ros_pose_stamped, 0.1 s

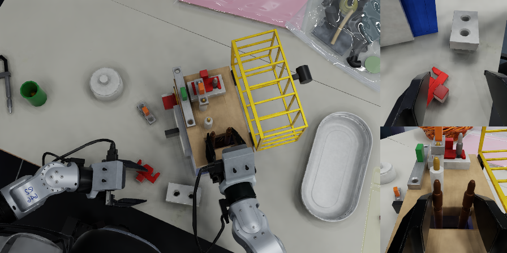R 304 -34 129, 78 57 -25, 58 -81 0, 39. L 178 79 38, 30 -82 -48, -93 -36 2, 55. Camera 101 -53 940, 24 9 -97, 37 -93 0
right_pose: {position: {x: 0.3042, y: -0.0336, z: 0.1292}, orientation: {x: -0.753, y: -0.242, z: -0.582, w: 0.190}}
right_gripper: {position: 0.0395}
left_pose: {position: {x: 0.1777, y: 0.0792, z: 0.0375}, orientation: {x: 0.711, y: -0.484, z: 0.415, w: 0.296}}
left_gripper: {position: 0.0554}

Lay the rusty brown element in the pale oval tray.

right_pose: {position: {x: 0.3043, y: -0.0337, z: 0.1291}, orientation: {x: -0.753, y: -0.242, z: -0.582, w: 0.190}}
right_gripper: {position: 0.0000}
left_pose: {position: {x: 0.1873, y: 0.1151, z: 0.0415}, orientation: {x: 0.749, y: -0.415, z: 0.450, w: 0.254}}
left_gripper: {position: 0.0563}
